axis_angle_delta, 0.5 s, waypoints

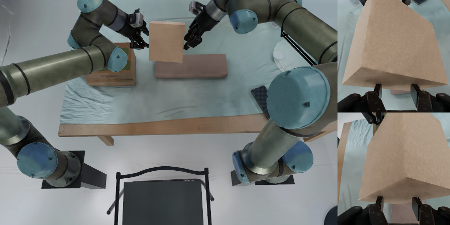R 484 -91 225, -7 53 -84, 99 -9 -14, 50. L 502 71 226, 18 -54 -82, -96 9 -27, 50. Camera -157 -16 993, 39 1 -92, -1 -100 -1

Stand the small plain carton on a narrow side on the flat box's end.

right position: 0.0 -3.0 -0.5; rotation: -0.09 -0.98 0.15 5.7; gripper: 5.0
left position: -0.1 -3.5 -1.0; rotation: -0.15 -0.99 0.05 5.8; gripper: 5.0
